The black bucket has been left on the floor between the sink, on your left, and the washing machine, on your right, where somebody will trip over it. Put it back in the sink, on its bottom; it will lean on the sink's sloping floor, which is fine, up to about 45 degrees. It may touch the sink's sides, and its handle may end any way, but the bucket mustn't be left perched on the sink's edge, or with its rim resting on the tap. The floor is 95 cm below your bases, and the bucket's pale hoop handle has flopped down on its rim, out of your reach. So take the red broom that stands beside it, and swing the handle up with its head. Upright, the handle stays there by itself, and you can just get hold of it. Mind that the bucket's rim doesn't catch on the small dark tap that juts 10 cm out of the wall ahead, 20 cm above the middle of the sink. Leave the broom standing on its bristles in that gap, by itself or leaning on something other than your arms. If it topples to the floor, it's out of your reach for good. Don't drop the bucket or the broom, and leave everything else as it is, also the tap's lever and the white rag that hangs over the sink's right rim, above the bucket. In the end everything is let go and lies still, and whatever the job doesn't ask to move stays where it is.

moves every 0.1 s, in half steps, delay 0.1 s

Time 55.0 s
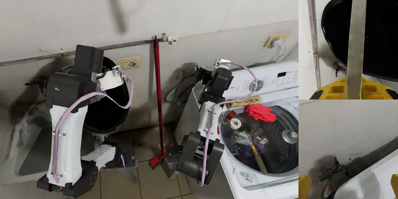C560 R575665382529534589594506467093 L445627339471576558537564433005

L415510469492454501495
L421508470492458501495
L427510469492460499495
L431510471494460497495
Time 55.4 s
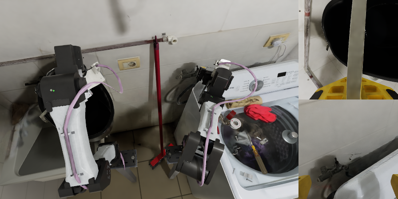C560 R575665382529534589594506467093 L431627334456577546554564445005

L434510465497460496495
L432512461499462496495
L457510474500476498495
L455514476500484498495
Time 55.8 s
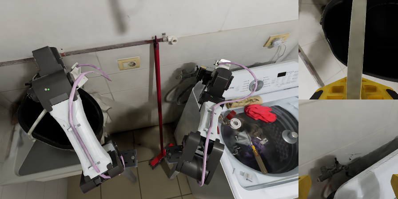C560 R575665382529534589594506467093 L419628326446578531568562461005

L451518476500488498495
L445518473502484498495
L439516470500490500495
L437514474500494500495
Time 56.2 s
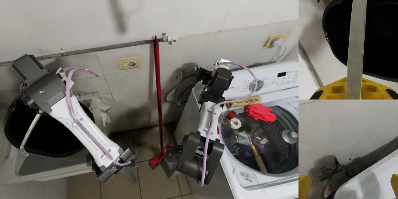C560 R575665382529534589594506467093 L409630318442579520574561472005

L438514482504498501495
L433516487502500500495
L429518487504502501495
L431516487506502501495
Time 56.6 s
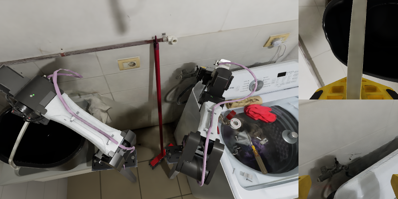C560 R575665382529534589594506467093 L398633311441580513577560480005

L427518491504500502495
L424520494504500502495
L432518497504500502495
L448528530497502506495
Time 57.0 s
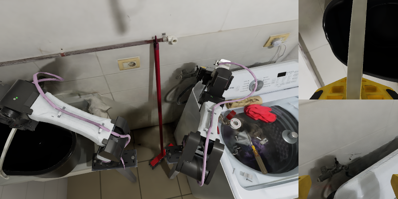C560 R575665382529534589594506467093 L387636306441580508579560484005

L468534560489506507495
L482530562491506507495
L486532561489502507495
L489534557487496508495
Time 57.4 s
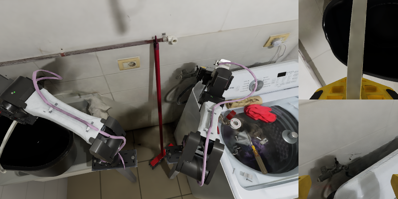C560 R575665382529534589594506467093 L384641317440579507576560476005

L491530541485492508495
L490536545481492508495
L490540545481490508495
L491536535483490508495
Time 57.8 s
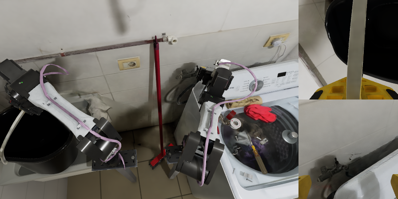C560 R575665382529534589594506467093 L383646327437578501574560470005

L493540539481492508495
L495544542481492508495
L496538534483492508495
L497546538481494508495
